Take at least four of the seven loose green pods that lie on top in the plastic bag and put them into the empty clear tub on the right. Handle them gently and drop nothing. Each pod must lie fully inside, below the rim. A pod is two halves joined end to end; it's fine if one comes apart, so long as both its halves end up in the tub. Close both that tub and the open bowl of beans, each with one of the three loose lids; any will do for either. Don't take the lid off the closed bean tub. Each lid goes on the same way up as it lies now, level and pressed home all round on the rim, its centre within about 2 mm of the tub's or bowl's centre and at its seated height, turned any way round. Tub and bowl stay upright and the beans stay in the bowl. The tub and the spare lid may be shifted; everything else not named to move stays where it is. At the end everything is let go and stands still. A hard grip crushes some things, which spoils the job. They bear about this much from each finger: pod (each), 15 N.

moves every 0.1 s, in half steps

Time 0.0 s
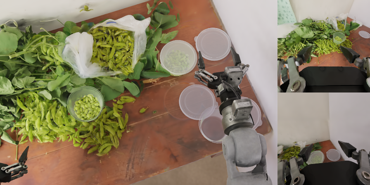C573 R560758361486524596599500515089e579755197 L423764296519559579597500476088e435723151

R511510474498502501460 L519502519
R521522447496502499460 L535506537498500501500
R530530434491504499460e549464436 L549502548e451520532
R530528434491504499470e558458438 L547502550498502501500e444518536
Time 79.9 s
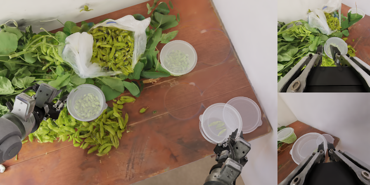C573 R581789308540556572587500451013e602738179 L452783336534572560587500451025e370687233

R499504496
R499502496
hold
hold
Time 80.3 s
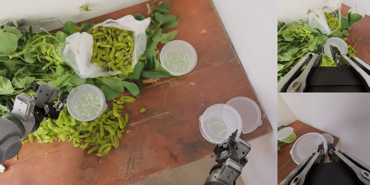C573 R581789308540556572587500451013e602738179 L452783336534572560587500451025e370687233

hold
R499516503
R499532504
R501526504
R499522503
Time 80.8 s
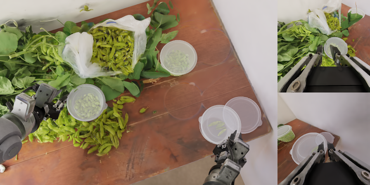C573 R581793308540556572587500451013e601738179 L452783336534572560587500451025e370687233

R499522504
R499522503
R499516503
R498514501
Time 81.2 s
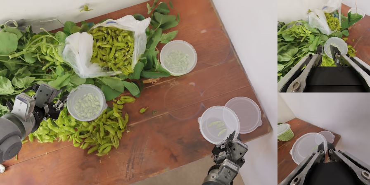C573 R581797308540556572587500451013e601739180 L452783336534572560587500451025e370687233

R498510501
R498510501
R499510503
R499514503
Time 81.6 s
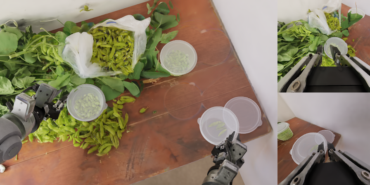C573 R581799308540556572587500451013e600739180 L452783336534572560587500451025e370687233

R498514501
R500512500
R499508498
hold
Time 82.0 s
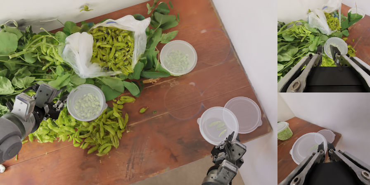C573 R581800308540556572587500451013e600739180 L452783336534572560587500451025e370687233

hold
hold
R500500500500500500514
R500496500500500500506
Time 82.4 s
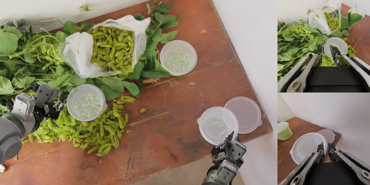C573 R581800308540556572587500451017e600739180 L452783336534572560587500451025e370687233

R500494500500500500506
R500490500
R499478498500500500505
R499470496
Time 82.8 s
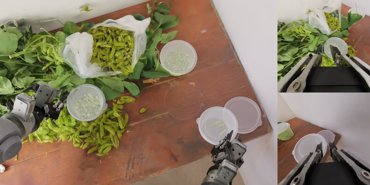C573 R580798308540556572588500452022e600739180 L452783336534572560587500451025e370687233

R498454494
R498440494
R499434496
R499436496
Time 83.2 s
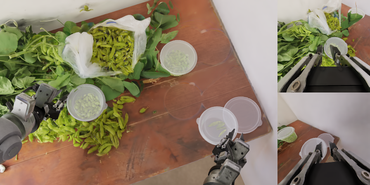C573 R579787307540557572588500452024e601738179 L452783336534572560587500451025e370687233

R499460498e491496486
R500484500e490498488
hold
R504498501
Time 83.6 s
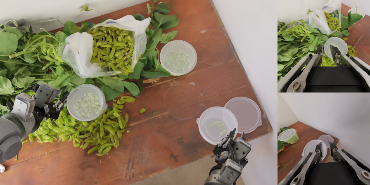C573 R579784307540556572587500452024e600737177 L452783336534572560587500451025e370687233

R503496501
hold
hold
hold
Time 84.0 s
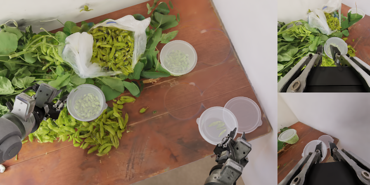C573 R579783307540556572587500452024e600737177 L452783336534572560587500451025e370687233

hold
hold
hold
hold
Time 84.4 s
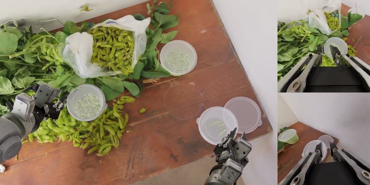C573 R580783307540556572587500452024e600737177 L452783336534572560587500451025e370687233

hold
hold
hold
hold
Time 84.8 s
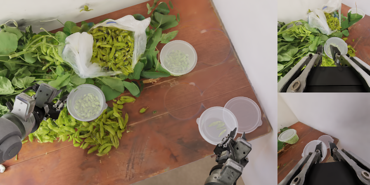C573 R580783307540556572587500452024e600737177 L452783336534572560587500451025e370687233

hold
hold
hold
hold
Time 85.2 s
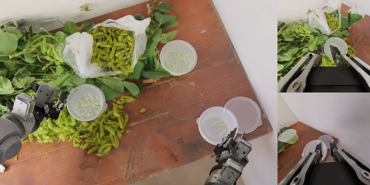C573 R580783307540556572587500452024e600737177 L452783336534572560587500451025e370687233

done
